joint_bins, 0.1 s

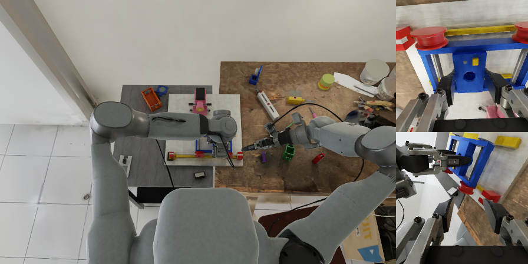R joints -131 -44 45 84 121 -21 -58, 414 -174 100, -9 82 -56, 33 -51 -80, 47. L joints -31 -80 82 -92 14 -3 67, 461 -59 64, 25 0 -97, 1 100 0, 40. Camera -7 4 1229, 40 2 -91, 1 -100 -1

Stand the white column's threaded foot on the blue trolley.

128 128 128 128 128 128 128 121 128 128 128 128 128 128 128 0
